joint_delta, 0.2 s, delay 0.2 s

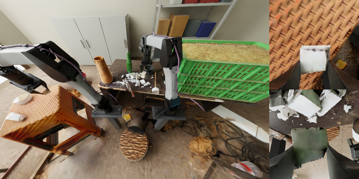R joints 25 119 111 -87 -1 44, 307 -57 130, -9 -2 -100, -32 -95 5, 41. L joints 89 100 98 -64 13 18, 35 611 189, 23 39 -89, 92 -38 7, 35. Camera -248 -1 547, 65 5 -76, 4 -100 -3

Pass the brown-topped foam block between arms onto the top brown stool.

R500504509498492560496 L524489403576486495496
